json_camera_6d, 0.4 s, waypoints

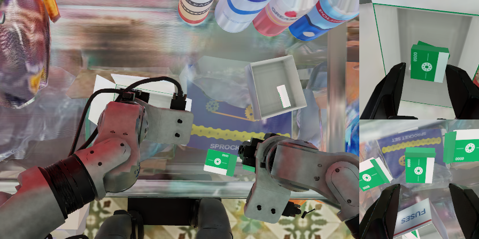R 129 55 647, -6 2 100, -96 -28 -5, 50. L -74 -12 664, -2 -11 99, -18 98 10, 43. Camera 699, 5 -1 -100
{"right": {"position": [0.129, 0.055, 0.647], "rotation": [-0.278, 0.960, -0.036, -0.959, -0.280, -0.051], "gripper": 0.050}, "left": {"position": [-0.074, -0.012, 0.664], "rotation": [0.983, 0.179, 0.043, -0.182, 0.978, 0.101], "gripper": 0.043}}

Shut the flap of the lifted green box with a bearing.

{"right": {"position": [0.132, 0.055, 0.649], "rotation": [-0.282, 0.959, -0.037, -0.958, -0.283, -0.037], "gripper": 0.050}, "left": {"position": [-0.076, -0.015, 0.663], "rotation": [0.982, 0.182, 0.045, -0.186, 0.976, 0.114], "gripper": 0.053}}
